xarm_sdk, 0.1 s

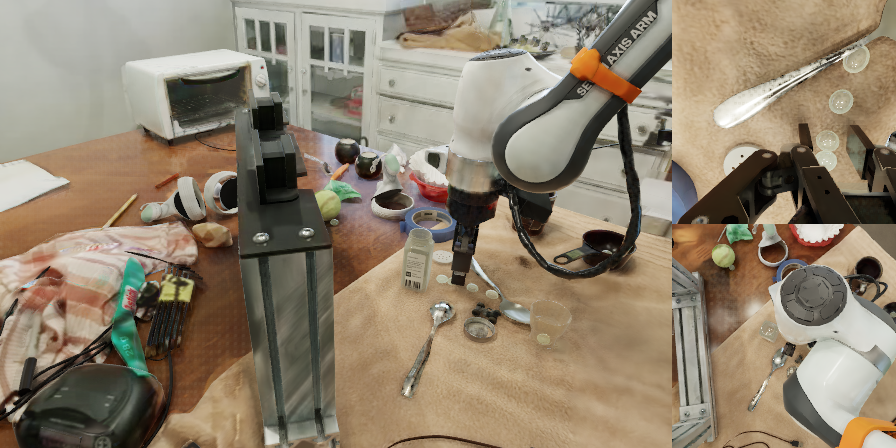R 518 -62 26, 0 -1 -100, -21 98 -1, 33. Camera 391 552 474, 44 -74 -51, -86 -51 0
arm.set_servo_cartesian([517.9, -62.0, 26.0, -179.2, -0.3, -167.6])
arm.set_gripper_position(317)

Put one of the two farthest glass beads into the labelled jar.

arm.set_servo_cartesian([522.2, -59.3, 19.0, -179.9, -0.1, -168.1])
